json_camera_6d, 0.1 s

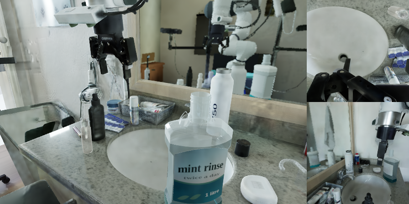R -105 -72 548, 6 90 43, -80 -21 56, 87. Camera 363, 0 -94 -33
{"arm": {"position": [-0.105, -0.072, 0.548], "rotation": [-0.594, 0.377, -0.711, -0.803, -0.213, 0.557], "gripper": 0.087}}

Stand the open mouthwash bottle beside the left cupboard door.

{"arm": {"position": [-0.074, -0.063, 0.506], "rotation": [-0.695, 0.365, -0.619, -0.712, -0.230, 0.664], "gripper": 0.088}}
